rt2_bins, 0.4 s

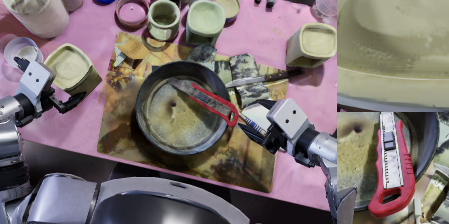R 214 -123 138, 35 71 -61, 89 -45 -1, 55. L 205 266 79, 67 -39 -63, -49 -87 2, 76. Camera 82 14 729, 16 4 -99, 23 -97 0

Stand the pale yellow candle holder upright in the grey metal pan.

0 128 128 128 128 128 128 80 128 128 128 129 128 128 67
